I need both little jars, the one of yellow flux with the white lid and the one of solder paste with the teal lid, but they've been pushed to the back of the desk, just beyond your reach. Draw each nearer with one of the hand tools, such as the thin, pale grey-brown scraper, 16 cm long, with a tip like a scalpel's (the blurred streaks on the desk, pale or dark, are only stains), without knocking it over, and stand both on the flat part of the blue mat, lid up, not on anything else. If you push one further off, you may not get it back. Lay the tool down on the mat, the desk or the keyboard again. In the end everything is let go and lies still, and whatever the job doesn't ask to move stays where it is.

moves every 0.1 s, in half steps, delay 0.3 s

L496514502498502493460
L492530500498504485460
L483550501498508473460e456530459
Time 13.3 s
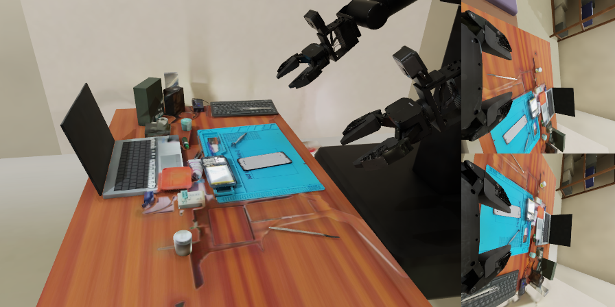C529 R536589523421556477471498596082e656504557 L553590409418557500501501600082e676503408

L476566502497510468460e436540451
L469576504494514462471
L468586505494514456482
L463584504496514455491
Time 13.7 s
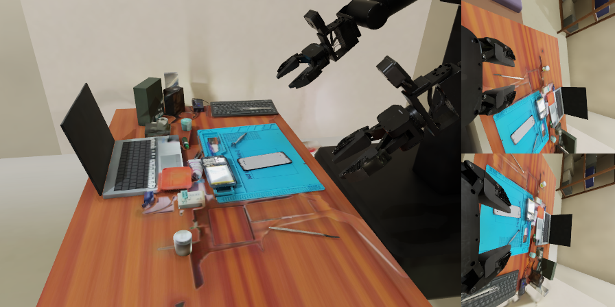C529 R536589523421556477471498596082e656504557 L552599410427569502505502600046e669508403

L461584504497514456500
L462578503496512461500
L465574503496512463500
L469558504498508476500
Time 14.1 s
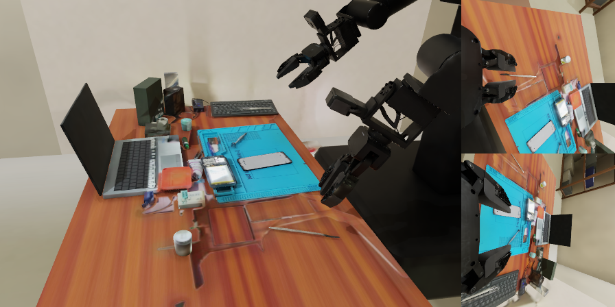C529 R536589523421556477471498596082e656504557 L547617411454588505515502599023e648519398

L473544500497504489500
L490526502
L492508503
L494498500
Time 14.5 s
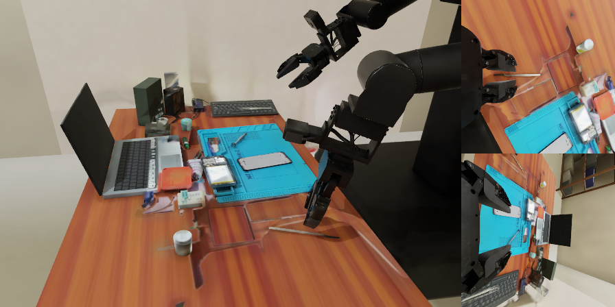C529 R536589523421556477471498596082e656504557 L542631411474596506522500598023e625524398

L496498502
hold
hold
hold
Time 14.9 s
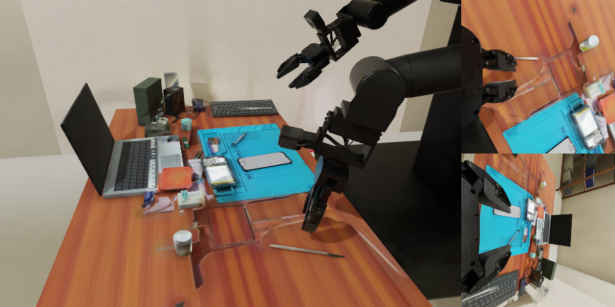C529 R536589523421556477471498596082e656504557 L541634411476597505522500598023e621525399

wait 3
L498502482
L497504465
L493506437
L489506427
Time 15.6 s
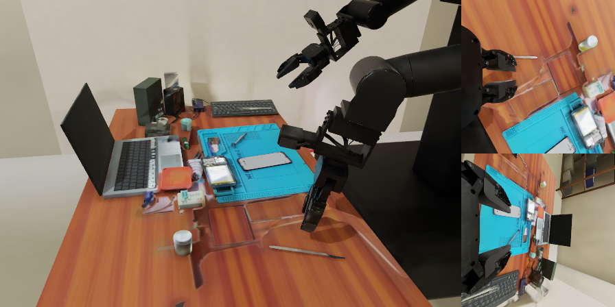C529 R536589523421556477471498596082e656504557 L541633411475597505522500598023e621525399

L489504432
L492502449
L496500475
L498498490
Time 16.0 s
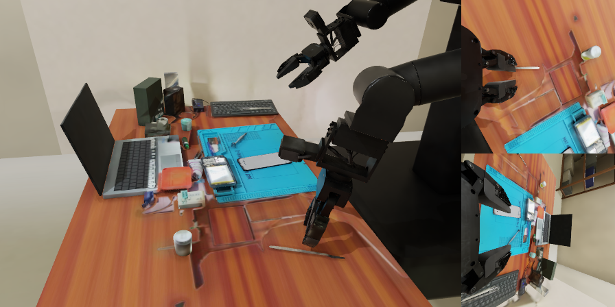C529 R536589523421556477471498596082e656504557 L540635402475597506523500597023e620523394

hold
hold
hold
hold
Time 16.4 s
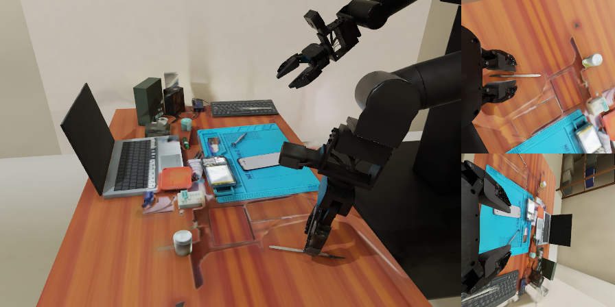C529 R536589523421556477471498596082e656504557 L540635395475597505522500597023e618522392

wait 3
L499506499
L500512497
L500514503
L500512503
L499512504
L499508501
L499506504
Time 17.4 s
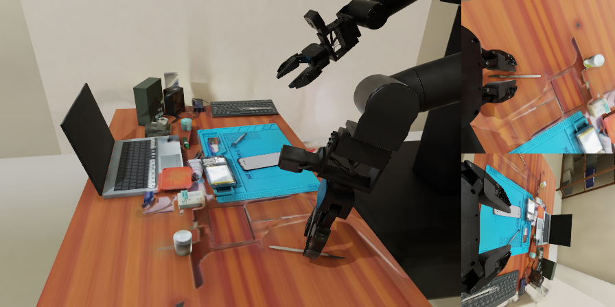C529 R536589523421556477471498596082e656504557 L540637395475597505522500598023e618522392

L499506501
L500506503
L500506503
L499506504
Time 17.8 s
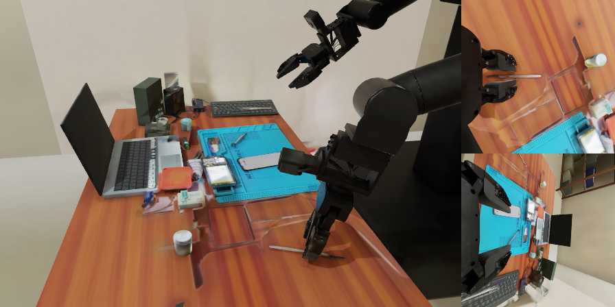C529 R536589523421556477471498596082e656504557 L539638395475597505522500598023e617522393

L500506503
L500506503
L499506501
L497506503
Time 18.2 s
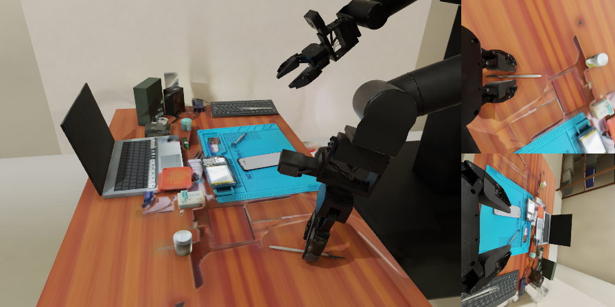C529 R536589523421556477471498596082e656504557 L539639395475597505522500598023e616522393

L500500500
L500500500
L507506498
L506504500
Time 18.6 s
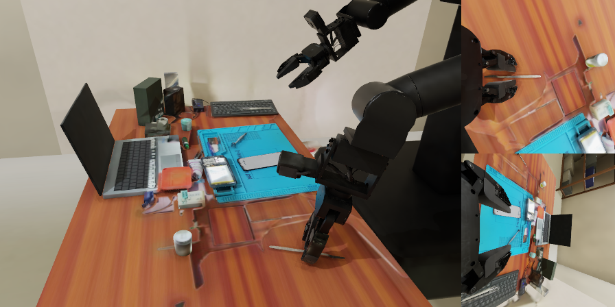C529 R536589523421556477471498596082e656504557 L539640395475597505522500598023e616522393

hold
L503498500
hold
L506502500
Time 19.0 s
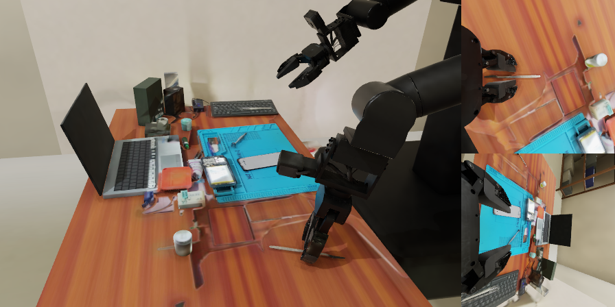C529 R536589523421556477471498596082e656504557 L539639395475597506522500598023e616522393

L508504500500500497478
L508504500500500497478
L506502500499500499484
L503502500500500500495
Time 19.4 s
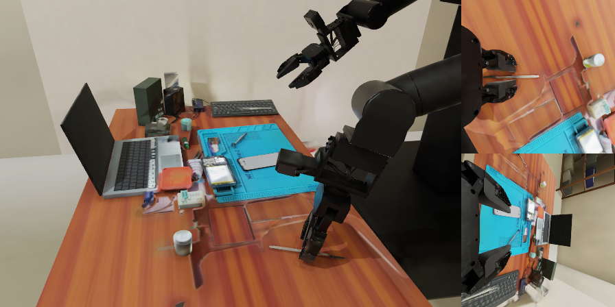C529 R536589523421556477471498596082e656504557 L538639395474596506522500598023e616522393

L503502500500500500495
L503502500500500500495
hold
hold
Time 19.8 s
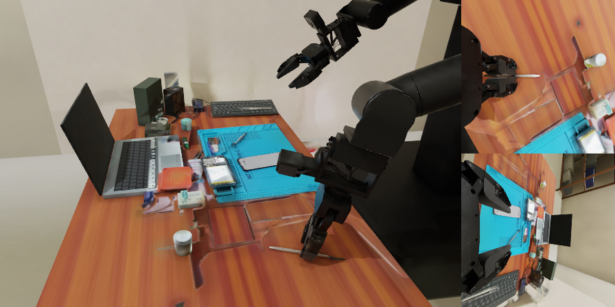C529 R536589523421556477471498596082e656504557 L538639395475597505522500598006e616522393

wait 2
R500502494498496496460 L503478503
R500502489500492492460 L503454506
R495500482500488489460e471502546 L495416512
R495500473498484485466e461504554 L491390519499504504495
R496504463498478479483 L490406543499520516495
R496504458496476475492 L495432561497534524495
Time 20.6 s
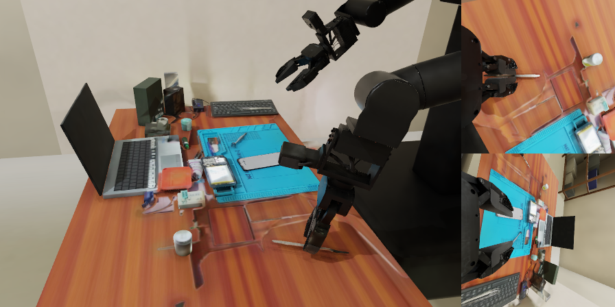C529 R537591522425560474467500594057e654505560 L540633396476597506522500597006e620522391

R493500458496474475500 L503466573497540527495
R491500456496474475500 L497482577497540527495
R491502456496474475500 L501492575497540527495
R491502456496474475500 L499490575497540527495
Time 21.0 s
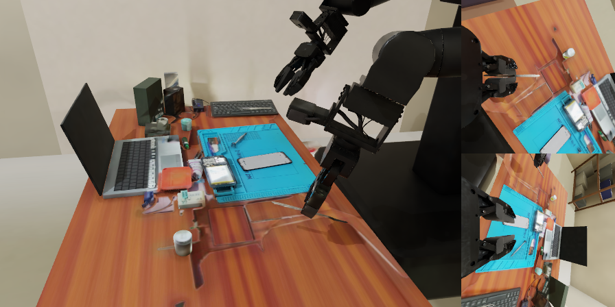C529 R538593516439570464456508589033e646507568 L539618403468595507534504594006e628519387

R491504459496474475500 L500492574497540527495
R491506459498474473500 L499490575498540528495
R493508461498474473500 L501492575497540527495
R491506459498474473500 L503492573497540527495
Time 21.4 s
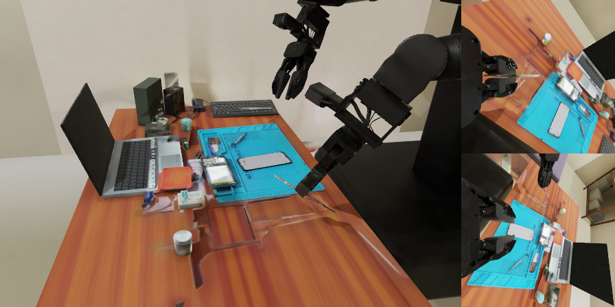C529 R538594506465580450441523578032e627513572 L539615419453586517559517579006e635516382

R494508462498476473500 L497488574497540527495
R493508461496476472500 L496488572495540528495
R494510462498474470500 L494488574497540530495
R493510463499474472500 L499488575497540527495
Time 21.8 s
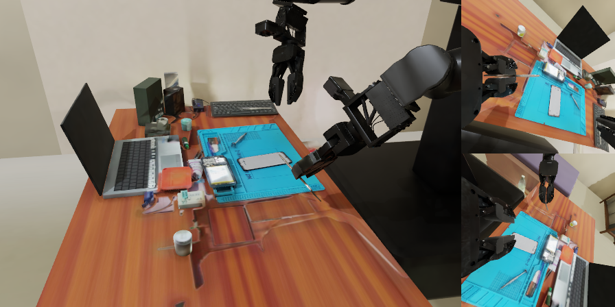C529 R538595499489583445435536567032e608517571 L539614432444578528573530562006e635514380

R494510465499474475500 L498488572497540527495
R497512465499474475500 L496486575498540528495
R496510472499478477500 L497488571498538526495
R495510476501482482500 L497486568499536524495
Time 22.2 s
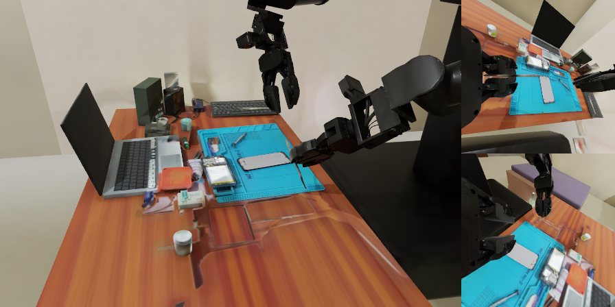C529 R538597489520579442433554551032e583515565 L539612448440567544580549535006e631515380

R497510486501488487500 L495488553499528518495
R497506489501490490500 L494490538501520514495
R499506499503496494500 L494490521500510508495
L496492510
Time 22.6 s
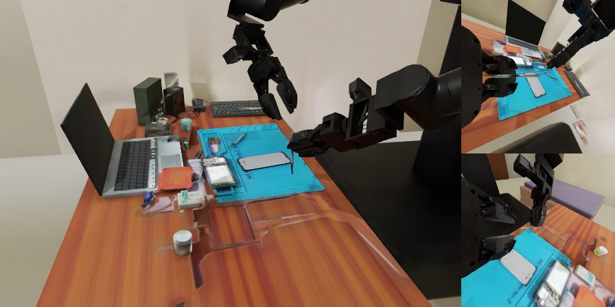C529 R538598483540574445435565540032e567512556 L540611460443558557577562514006e626517381

L497492506
L496496504
L497496503
L497498503
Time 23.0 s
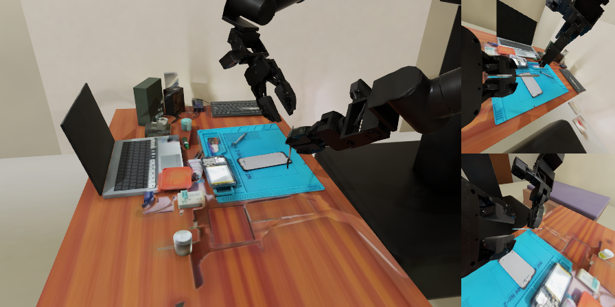C529 R537599482544573447436566539032e564510552 L539610464444556561575566509006e624517382

L499498501
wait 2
R508512491
R518524484497498500500
R526532478
R526534481
R521528481
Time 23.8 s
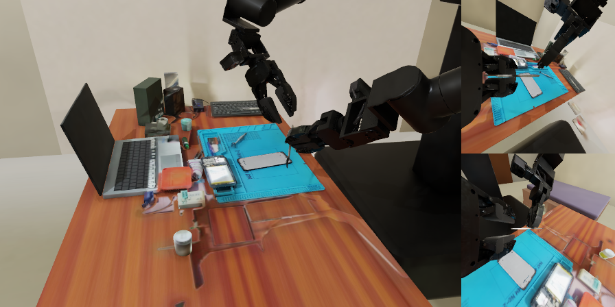C529 R538600481544573447436567539032e564511551 L539610464444556561575566508006e623517382

R514522485
R505512494500500500467
R503504500500500500467
R499500501501500501476
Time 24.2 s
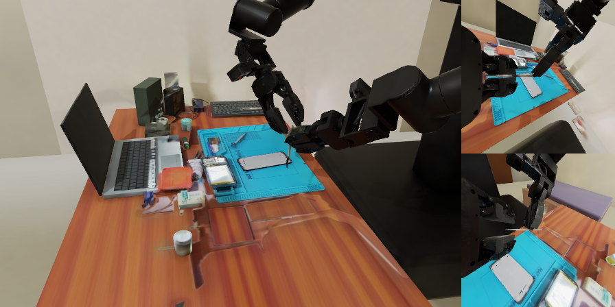C529 R543606477544572447436567538032e566514548 L539610464444556561575566508006e623517382

R500500500500500500495
hold
hold
hold
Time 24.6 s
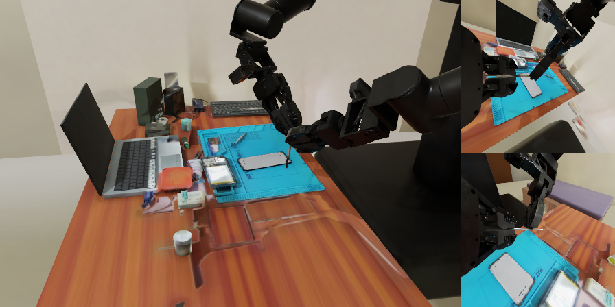C529 R543607476544573447436567538003e567514547 L539610464444556561575566508006e623517382

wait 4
L499500499500500500527
L499500499500500500527
L500500500500500500523
L500500500500500500510
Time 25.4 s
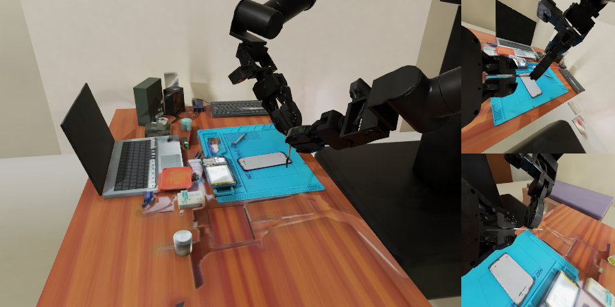C529 R543607476544572447436567538003e567514547 L539610464444556561575566508008e623517382

hold
hold
hold
hold
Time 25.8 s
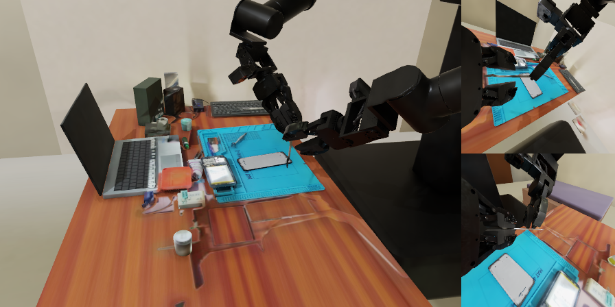C529 R544607476544572447436567538003e567514547 L539610464444556561575566508031e624517382

R489500506500508500497 L514490488
R479500513500516500497 L526478475
R464498527500530497497 L535464456497502497500
R453498536501540496497 L536454446494506495500
R442498542501548496497 L506462464485516489500
R439496542500552494497 L475474485477524484500
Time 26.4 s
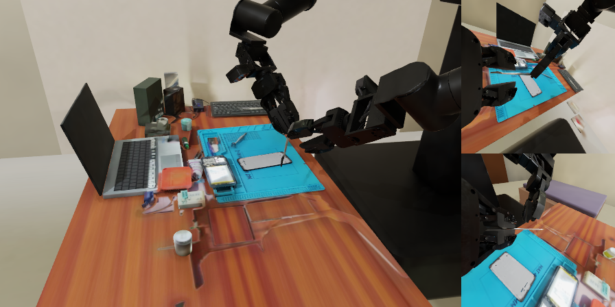C529 R541607477540572443440567543003e568515548 L542606461444556562575566508032e625514378

R439496545500552494497 L446468499474528487500
R438498546500552494497 L441470499473530485500
R438498543497554494497 L441472502473532485500
R438496543497554494497 L439472504474532484500
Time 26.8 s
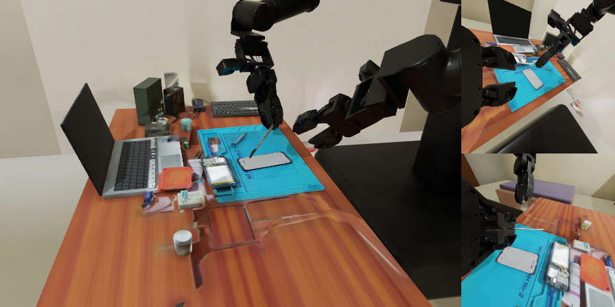C529 R531607484524571434457569558003e573516552 L545601456457566561580559493032e625508370

R441498546498554493497 L446474505477530487500
R439496545500554494497e528512496 L451474509480528489500
R439496545498552496497e528512496 L466482507484520491500
R440500550500552494497 L475486507490514493500
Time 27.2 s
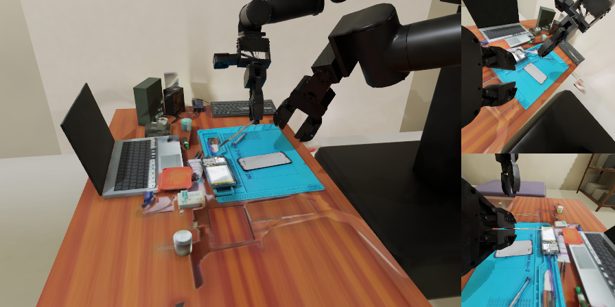C529 R517606493498571429487570570003e580520552 L534596455483584552582541460032e608509373

R441498546498554496498 L490494505496508496500
R439494545498554496497 L496496504
R438496549498552496498e522510477 L504500504
R434494548498552496498e519508482 L504500504
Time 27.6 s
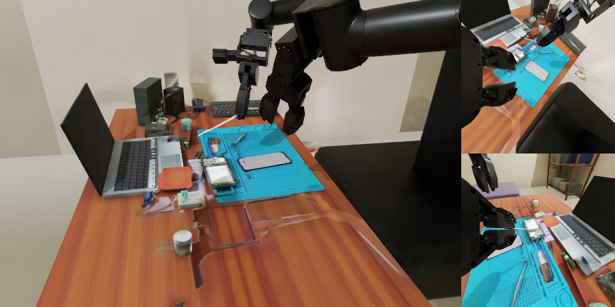C529 R505606502475571435516570570003e585522548 L528593456494589544578532446032e596509378

R444502552501552493498 L504500504
R446500543498552496498 L504500504
R441496546497552497498 L503500503
R441496549500552494498
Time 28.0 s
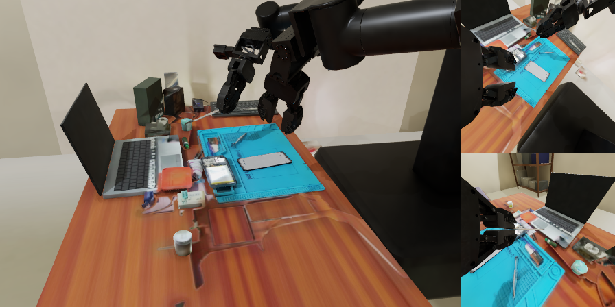C529 R493605510457572446540569560003e589525543 L527593456495590544578531446032e595509378

R444502543503550494498
R446504535501546496498
R446514529501544496498
R443524523501540496498
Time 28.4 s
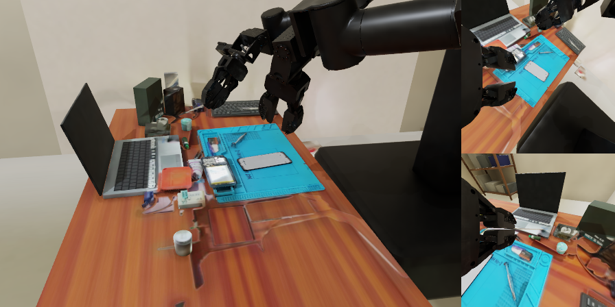C529 R479605521441574468565567536003e592526536 L528593456495590544578531446032e595509378

R455522510500528497498
R465518506500520497498
R483512501500510497498
R493502496
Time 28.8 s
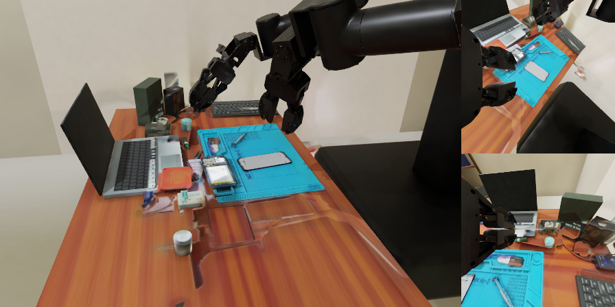C529 R468608528436576488575565514003e588525534 L528593456495590544578531446032e595509378

hold
hold
hold
R499520499
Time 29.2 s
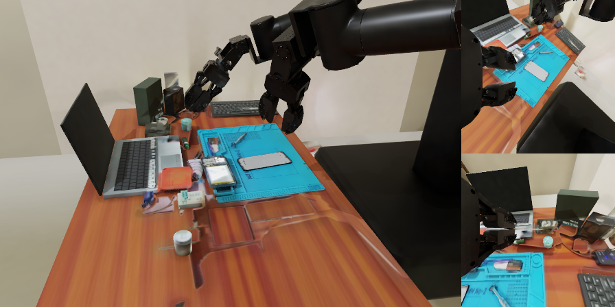C529 R465610528436577492576564509003e583524533 L528593456495590544578531446032e595509378

R497542500
R500556503
R500558503
R507538507e472486521
R517520514e501500525
R519508521506504500498
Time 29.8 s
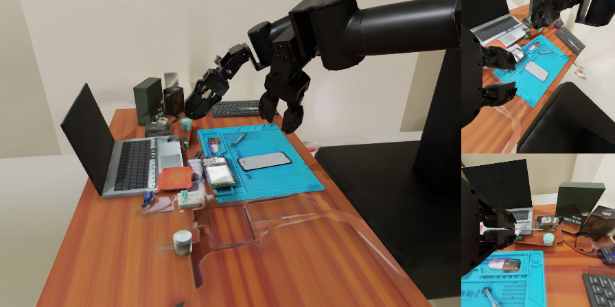C529 R464618528436576492576565508003e578522534 L528593456495590544578531446032e595509378

R518504516501514499498
R513500518501526499498
R514498526501532499498
R518498525500532497498e517506488
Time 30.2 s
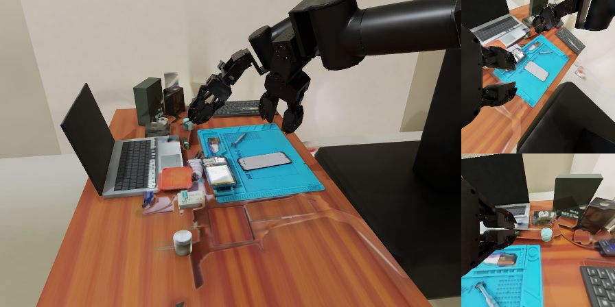C529 R467622531436577495577564506003e577521536 L528593456495590544578531446032e595509378

R519498526500532497498e511504494
R521498522506530497498
R522500515504530496498
R523498510501524496498
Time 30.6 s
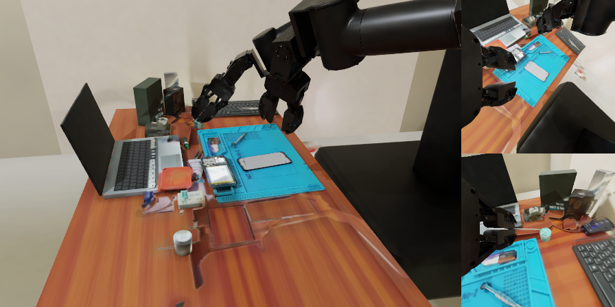C529 R471622536438578509577562488003e580523532 L528593456495590544578531446032e595509378

R520494511501518496498
R534498507501508496498
R541500503501500496498
R530502506e527510530
